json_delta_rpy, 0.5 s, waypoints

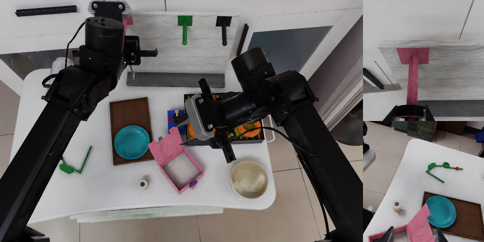R 349 10 222, -21 85 -49, 94 31 12, 38. L 559 147 246, 83 -1 -55, -1 -100 0, 25. Camera 158 12 761, 38 0 -93, 1 -100 0

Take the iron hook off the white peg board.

{"right": {"position": {"x": -0.1, "y": -0.2, "z": 0.0}, "rotation": {"roll": 0.0, "pitch": -0.1, "yaw": 0.0}}, "left": {"position": {"x": -13.5, "y": 0.3, "z": 1.1}, "rotation": {"roll": -0.3, "pitch": -0.3, "yaw": -0.1}, "grip": 0.00}}
